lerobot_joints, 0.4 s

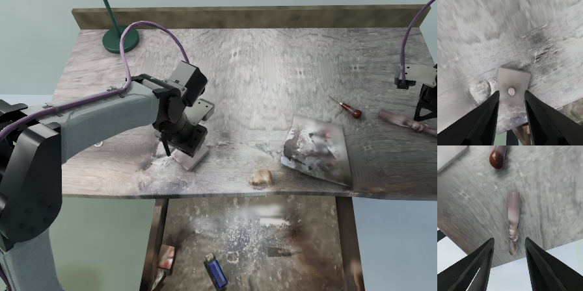R joints -8 139 128 -78 -5 -71, 472 -398 82, 3 8 -100, 90 -44 -1, 47. L joints -28 118 85 -45 -1 0, 382 148 47, 19 -9 -98, -46 -89 -1, 39. Camera 19 29 672, 50 7 -86, 5 -100 -5
{"right_j1.pos": -7.5, "right_j2.pos": 138.7, "right_j3.pos": 128.0, "right_j4.pos": -78.3, "right_j5.pos": -4.7, "right_j6.pos": -71.1, "right_grip.pos": 52, "left_j1.pos": -28.1, "left_j2.pos": 118.0, "left_j3.pos": 84.6, "left_j4.pos": -44.5, "left_j5.pos": -0.6, "left_j6.pos": -0.5, "left_grip.pos": 43}

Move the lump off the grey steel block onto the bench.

{"right_j1.pos": -7.5, "right_j2.pos": 138.4, "right_j3.pos": 127.7, "right_j4.pos": -78.1, "right_j5.pos": -4.7, "right_j6.pos": -71.1, "right_grip.pos": 54, "left_j1.pos": -27.9, "left_j2.pos": 118.3, "left_j3.pos": 83.6, "left_j4.pos": -43.5, "left_j5.pos": -0.5, "left_j6.pos": -0.1, "left_grip.pos": 42}
